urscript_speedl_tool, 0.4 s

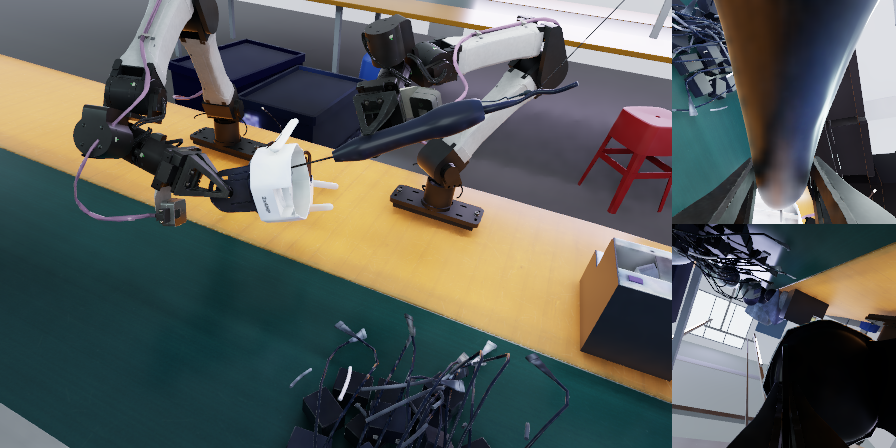R -152 396 624, 91 29 -30, 18 39 91, 3. L 75 300 638, -25 23 -94, -37 -92 -13, 34. Camera 580, 4 58 81, 100 -7 0

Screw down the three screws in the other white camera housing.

speedl(in_tool([-0.002, -0.001, 0.002, 0.00, 0.00, 0.00]), a=5) # right
rq_move(255) # right
speedl(in_tool([-0.013, 0.002, 0.005, 0.01, -0.01, 0.00]), a=5) # left
rq_move(255) # left
